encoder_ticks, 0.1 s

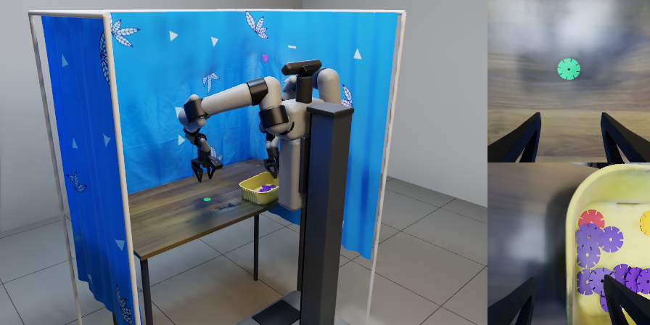R joints -81 19 -124 -62 -45 -58 0, 301 -189 58, -41 3 -91, -18 98 12, 59. L joints -66 46 -78 -89 -45 -46 -51, 400 170 103, 0 0 -100, -2 100 0, 53. Camera -1081 1152 824, 73 -59 -34, -63 -78 0
1123,2260,639,1345,1533,1386,2042,59,1297,2575,1162,1032,1537,1525,1469,53

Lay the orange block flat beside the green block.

1097,2272,638,1329,1550,1396,2014,60,1297,2575,1162,1032,1537,1525,1469,54
